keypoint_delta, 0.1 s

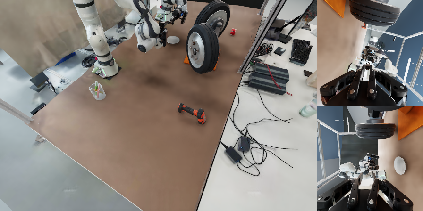R 43 613 1199, 50 2 87, -2 100 -1, 40. L 95 620 1304, -41 -1 -91, 24 -96 -10, 20. Camera 863, -2 83 56, 100 2 0

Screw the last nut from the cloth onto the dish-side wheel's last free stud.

R483493479493488503496497505 L511504527520522493521481492
